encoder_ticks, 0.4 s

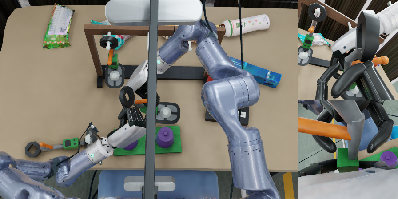R joints 115 -71 -21 -45 -155 71 123, 320 7 254, -71 -24 -66, 15 87 -48, 29, tips -11 93 130, -24 112 150, -27 73 96, -43 81 86, -57 79 69. L joints -29 -98 -11 -92 131 79 101, 316 38 301, 91 -33 -26, -16 -84 52, 33, tips 20 86 124, 44 111 144, 37 72 86, 53 78 76, 67 77 62. Camera -72 0 1278, 38 0 -93, 1 -100 0
3362,1236,1813,1536,280,2859,3444,29,-11,93,130,-24,112,150,-27,73,96,-43,81,86,-57,79,69,1720,935,1919,1006,3542,2944,3197,33,20,86,124,44,111,144,37,72,86,53,78,76,67,77,62

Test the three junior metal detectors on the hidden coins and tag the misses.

3361,1240,1810,1517,287,2834,3462,13,-11,93,130,-24,112,150,-27,73,96,-43,81,86,-57,79,69,1798,908,1988,1055,3598,3027,3189,39,20,86,124,44,111,144,37,72,86,53,78,76,67,77,62
